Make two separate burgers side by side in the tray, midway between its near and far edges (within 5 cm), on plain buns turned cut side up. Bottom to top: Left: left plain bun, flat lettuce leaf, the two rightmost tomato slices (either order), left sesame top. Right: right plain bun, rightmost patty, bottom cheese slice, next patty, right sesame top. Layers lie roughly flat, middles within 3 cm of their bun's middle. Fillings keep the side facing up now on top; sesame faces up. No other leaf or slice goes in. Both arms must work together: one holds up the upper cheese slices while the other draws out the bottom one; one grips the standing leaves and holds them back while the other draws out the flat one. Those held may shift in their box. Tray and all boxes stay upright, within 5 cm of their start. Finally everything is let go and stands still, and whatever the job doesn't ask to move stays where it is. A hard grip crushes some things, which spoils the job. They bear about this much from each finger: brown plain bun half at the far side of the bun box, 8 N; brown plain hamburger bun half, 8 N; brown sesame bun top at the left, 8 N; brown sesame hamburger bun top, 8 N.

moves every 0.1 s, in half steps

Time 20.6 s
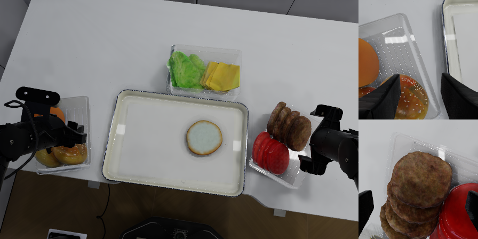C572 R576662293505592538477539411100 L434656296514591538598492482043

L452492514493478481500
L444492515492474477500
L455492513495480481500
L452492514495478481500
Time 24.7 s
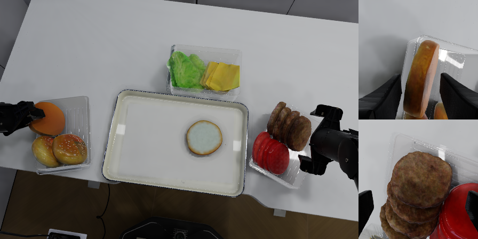C572 R576662293505592538477539411100 L405670307526590534586462533040

L513512504500500502495
L512510502500498500495
L510508500500498500495
L508506501498498500495
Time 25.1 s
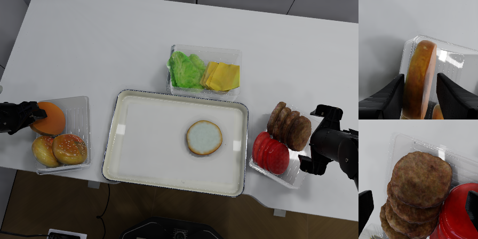C572 R576662293505592538477539411100 L407671307526590535587462532033

L506504499498500500495
L504504499500498500495
L504504499500500502495
L504504499500500502495
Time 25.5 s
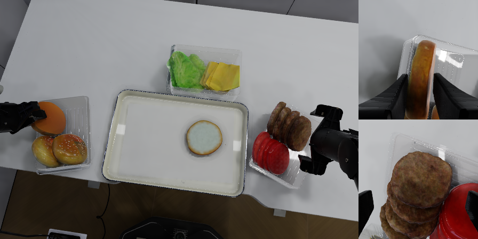C572 R576662293505592538477539411100 L407671307526590535587462532026

L502504500500500500495
L502502498500498500495
L500502498500498500495
hold
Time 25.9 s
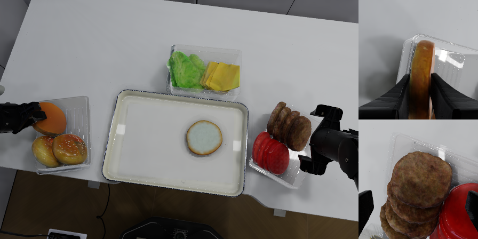C572 R576662293505592538477539411100 L407671307526590535587462533020

hold
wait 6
L504464499
L506430499
L508402499
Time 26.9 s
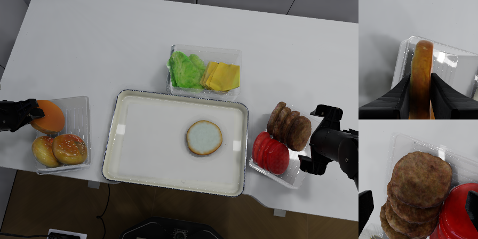C572 R576662293505592538477539411100 L408666308526590536585461534019

L508392497
L503428495
L501464494
L499488494
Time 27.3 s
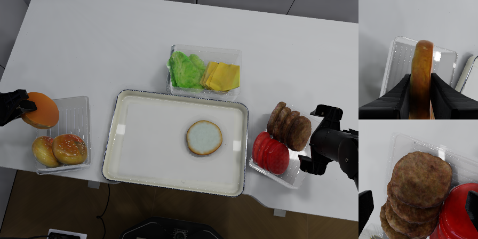C572 R576662293505592538477539411100 L409655307527589536585461534019

L497494496
L498494498
L496492499
L496494501
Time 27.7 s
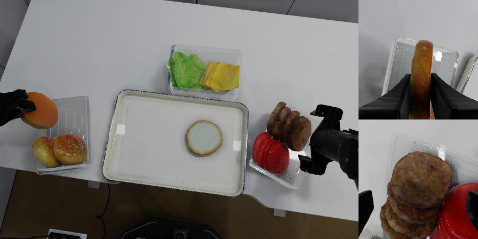C572 R576662293505592538477539411100 L408655307526590535586462534019

L498496500
hold
hold
L518498497504512512500
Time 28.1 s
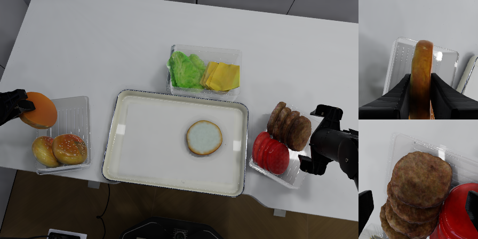C572 R576662293505592538477539411100 L409654307526590535587463533019

L534496497507524521500
L544498495510530527500
L544502495513532530500
L542504496513532530500
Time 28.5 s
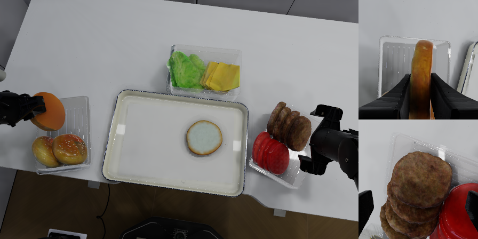C572 R576662293505592538477539411100 L417653306519591536595474516019

L542504498513534530500
L542504498513534532500
L542502499513532532500
L542502499513532532500
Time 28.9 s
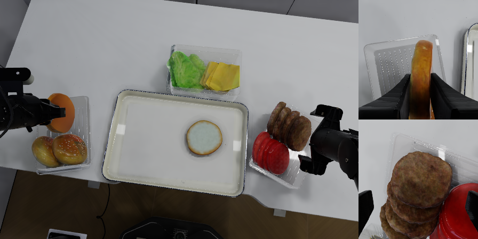C572 R576662293505592538477539411100 L425652306511591539599491494019

L540502500513532530500
L542506499515532530500
L542506499515530530500
L544508499515530530500
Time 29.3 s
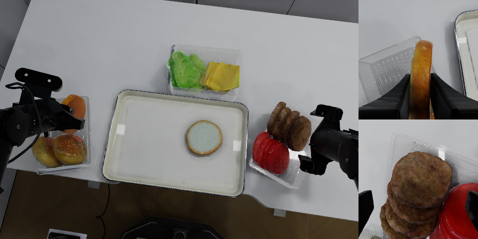C572 R576662293505592538477539411100 L434652305503590544596509475019

L544508499515530530500
L547508501515532530500
L549510501515532530500
L551512500515532530500
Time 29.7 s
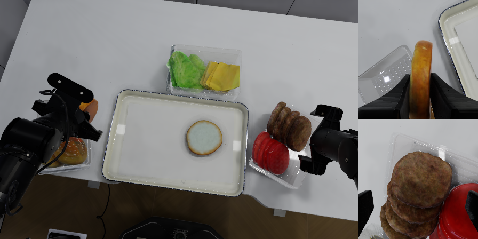C572 R576662293505592538477539411100 L441653304498587549588525460019

L553514500514532528500
L553514500514532528500
L555516500514532528500
L557522499513532530500
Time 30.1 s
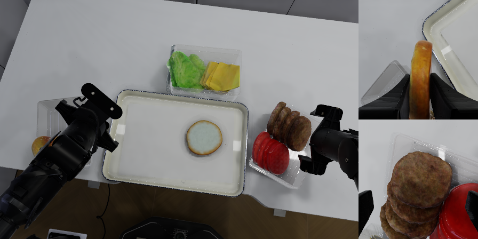C572 R576662293505592538477539411100 L452654303494581558571544446019

L557528499513532530500
L559534499511532531500
L559534499511532531500
L558534497511532533500
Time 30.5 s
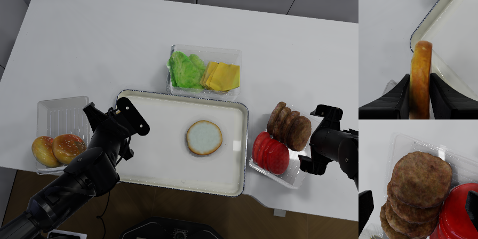C572 R576662293505592538477539411100 L462657302493575566551559438019

L558536497511532533500
L556536495509532533500
L554536496509532535500
L548536495509532535500
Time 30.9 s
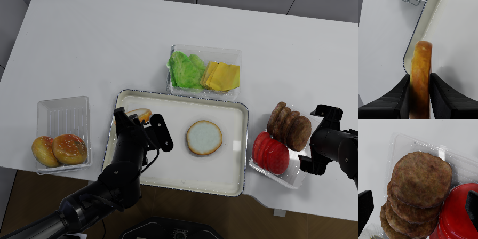C572 R576662293505592538477539411100 L473660302495569572528570434019

L544536495511532535500
L526530496508520525500
L518534497505514519500
L512538498502508516500
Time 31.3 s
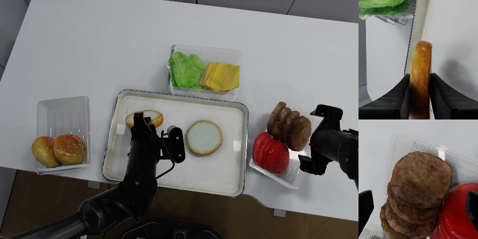C572 R576662293505592538477539411100 L479663301497565576511576436019

L512540498502508514500
L504540497500504510500
L498536498499502508500
L496536499499500506500
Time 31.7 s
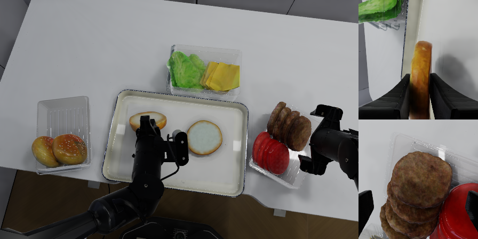C572 R576662293505592538477539411100 L481667301496564577507577436019

L496536499
L495536497
L495536497
L497530496
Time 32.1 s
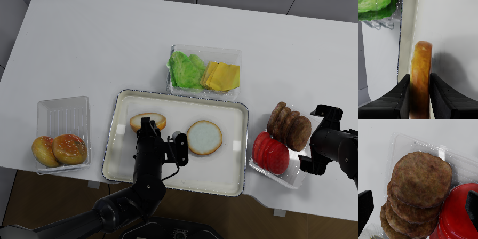C572 R576662293505592538477539411100 L481670301495563577507577437019

L497524496
L497520496
L495520497
L495520497
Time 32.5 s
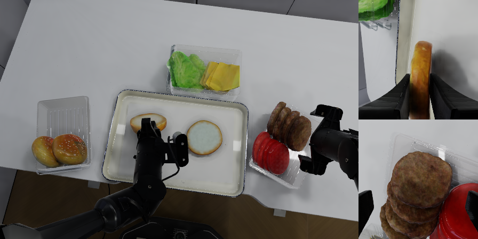C572 R576662293505592538477539411100 L481671301495564577506577437019

L497516496
L498508498
L498504498
hold
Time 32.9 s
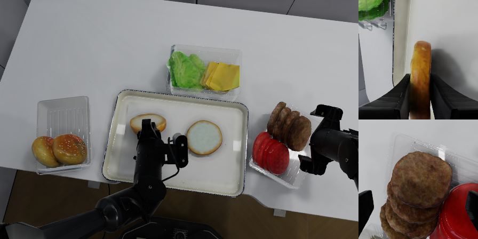C572 R576662293505592538477539411100 L481672301495564577505577436019

R502528510498504498500 L499514496500500500511
R503556520495506497500 L500524490500500500511
R503560520495506497500 L500522490500500500506
R500558516 L502524488500500500513
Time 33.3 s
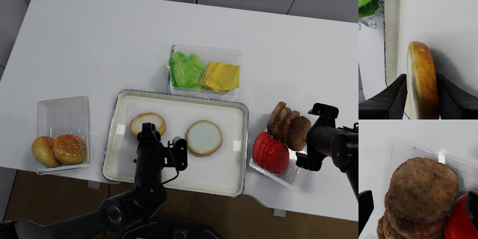C572 R578669296508593537475538411100 L480676299495565576505576436033

R498552512 L504524485500500500512
R498550514 L504520471486500498511
R498550512 L505514457473500496506
R499536506 L505480451471500496500
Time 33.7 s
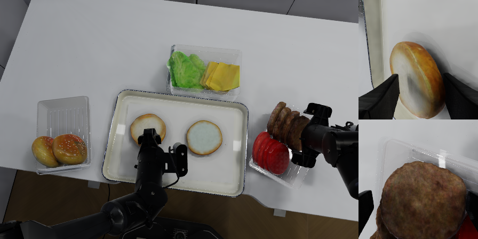C572 R578676299508593537475538411100 L480680295494570571504571430046

R498522500 L509444452475500494500
R498510500 L509446466485500494500
R496508499 L506436489492494489500
R496508499 L503428506496488484500
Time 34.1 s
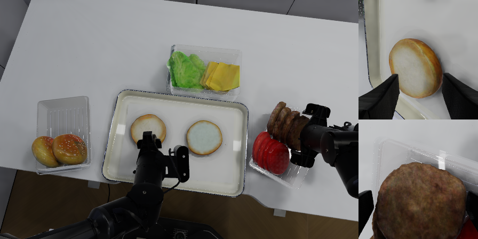C572 R578677299508593537475537411100 L482673290497577564506564423046

R496508499 L504430516494480475500
R498508498 L503442522493472467500
R498506498 L502454526492468463500
R498502498 L505458530492468461500
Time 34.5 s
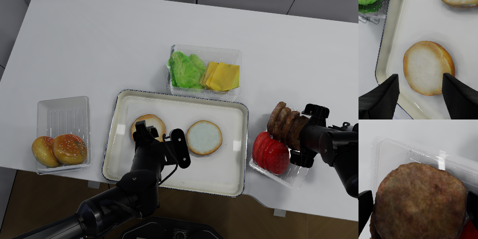C572 R578678299508593537475537411100 L482666293499579561523560423046

L509458533491468457500
L513456534493468455500
L516456536493468455500
L516454536495468454500
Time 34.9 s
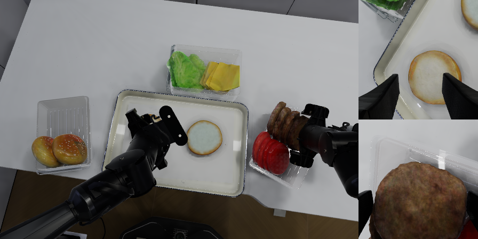C572 R578678299508593537475537411100 L482661299505582557551547428046

L514456538495468454500
L514460538495468454500
L516464538495468454500
L516466540493468455500
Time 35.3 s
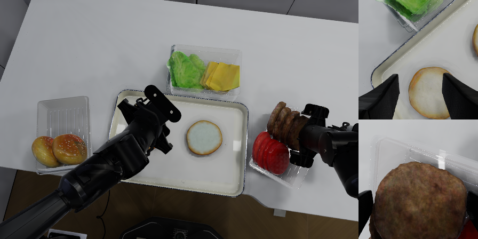C572 R578678299508593537475537411100 L483657305512582556572532438046

L517470546493468455500
L518472552493468455500
L519474558495468454505
L520474564495468456505
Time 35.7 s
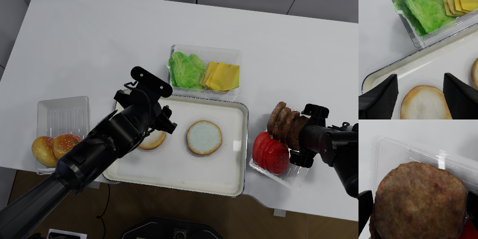C572 R578678299508593537475537411100 L485655313519581555587512452050

L519476568495470456500
L519478568495470456500
L518480566496470458500
L517480558498474462500
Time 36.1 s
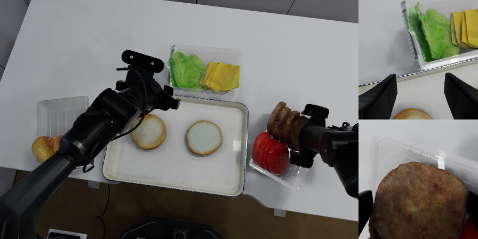C572 R578678299508593536475537411100 L487655322526579555594492468051

L514480550499478468500
L511480535500486476500
L511480531501488480500
L509478531503490481500
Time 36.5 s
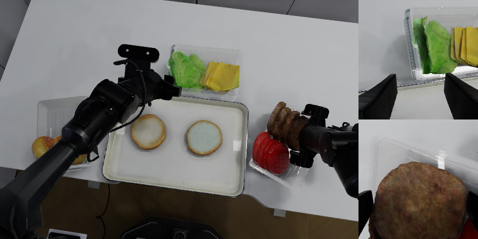C572 R578678299508593536475537411100 L488655327529578556595481476051

L509478531503488481500
L507478529503488481500
L507478529503490483500
L507478529503490483500
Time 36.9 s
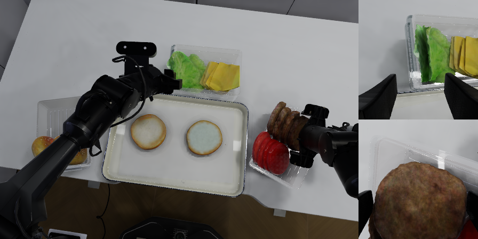C572 R578678299508593536475537411100 L488655330531576557595475481051

L506478527503490483500
L507478521504494487500
L504478516505496491500
L504478514505498493500
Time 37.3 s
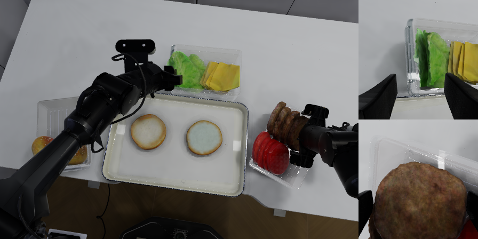C572 R578678299508593536475537411100 L489655332532576557595472484051

L504478512505498493500
L504478512505498493500
L504478512505498493500
L504482510503498495500
L501488506
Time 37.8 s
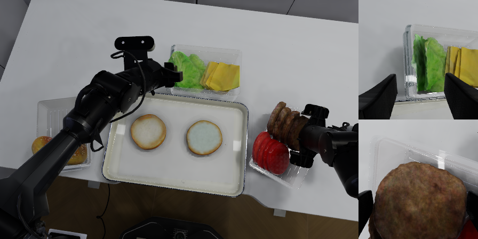C572 R578678299508593536475537411100 L489653333533574559594470484051

L500494502
hold
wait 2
R500500500502500500495
R500500500500500500495
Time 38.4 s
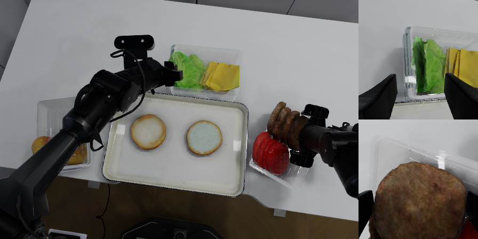C572 R578678299508593536475537411098 L489653333533574559594470484051

R500502498500500500492
R500502498500500500493
R500502500500500500495
hold
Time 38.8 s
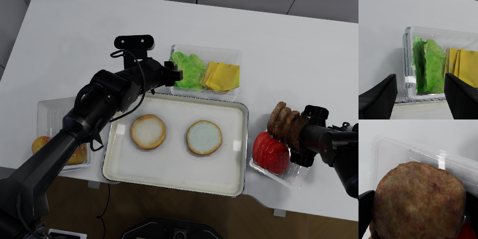C572 R578677299508593537475538411093 L489653333533574559594470485051

hold
hold
R500502498500500500506
R500502500
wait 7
R504484497
R507468493
R509444493
R509422495
R509400503
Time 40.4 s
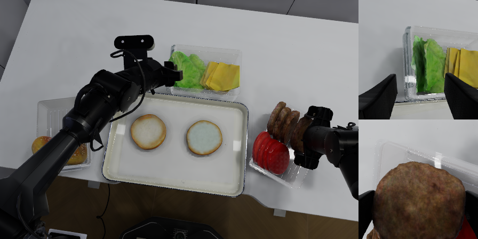C572 R578672297508594534475535410093 L489653333533574559594470485051

R509390505506500501500
R507418505506500501500
R505448503
R503470504
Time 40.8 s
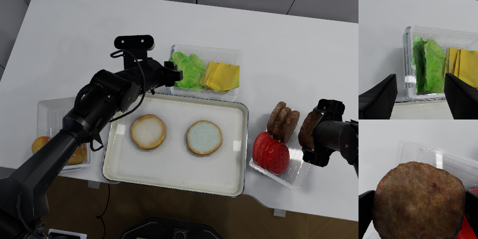C572 R579663297508594534475535410093 L489653333533574559594470485051

R501476506
R501474508
R501478506
R503486504
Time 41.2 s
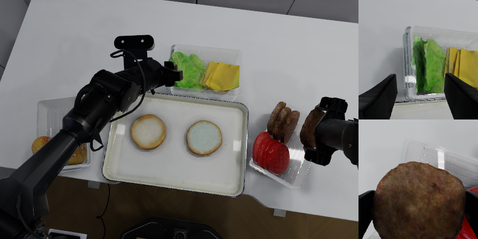C572 R579661297508593536475537410093 L489653333533574559594470485051

R500494502
hold
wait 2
R476492500498488490500
R453486499497476478500
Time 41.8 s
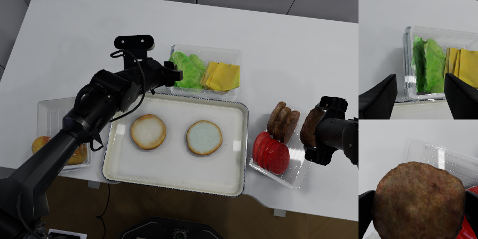C572 R577659298509593536479537410093 L489653333533574559594470485051

R437480500497468470500
R433476500497466466500
R435478500499466466500
R435482500497466466500
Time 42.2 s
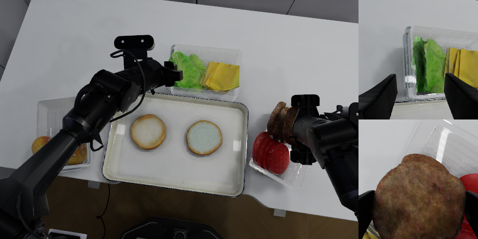C572 R565655298517591538505538408093 L489653333533574559594470485051

R433492500496466464500
R431500501496466464500
R427516501494466464500
R423524502494468464500
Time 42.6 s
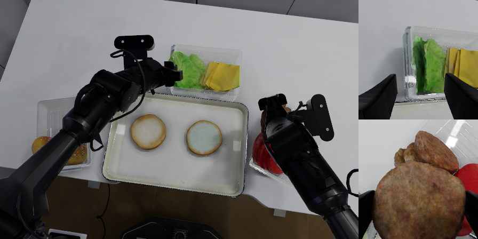C572 R553654297525587542531533411093 L489653333533574559594470485051

R450520502496478474500
R452526501498480474500
R444534503498478474500
R448532502498480476500
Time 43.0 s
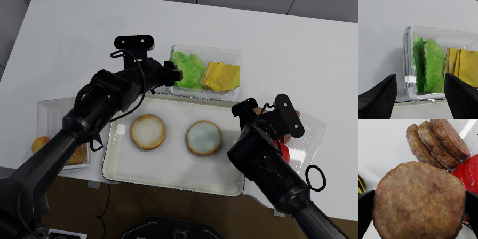C572 R543658297530584544547527416093 L489653333533574559594470485051

R442538503498478476500
R438540504498476474500
R444538503498480474500
R438542502498478474500
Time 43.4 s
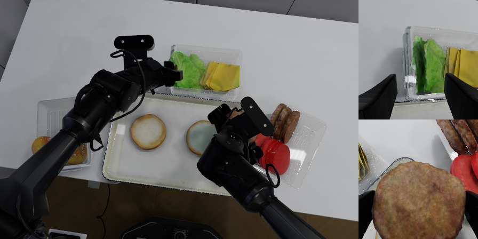C572 R533663298535581547561519423093 L489653333533574559594470485051

R429546501498476474500
R435544500499478478500
R445542500498478476500
R454536501499480478500
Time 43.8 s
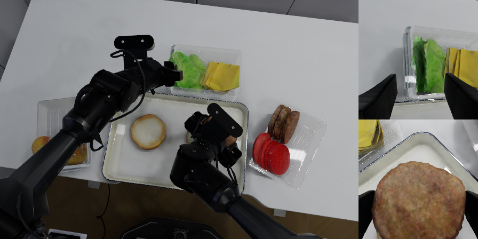C572 R522670297537578551572511432093 L489653333533574559594470485051

R462534502499482480500
R468530503499486482500
R480520501500490486500
R488520502500492488500
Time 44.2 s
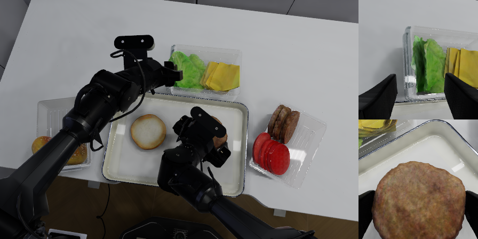C572 R517674298538576553577506437093 L489653333533574559594470485051

R494522501500494490500
R494524501500494490500
R494524499501494492500
R492524499501494492500
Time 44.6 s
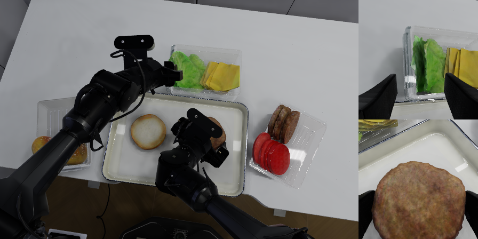C572 R517676298540574554579503438093 L489653333533574559594470485051

R492526499501494492500
R492528499501494494500
R494522501501496496500
R496516501
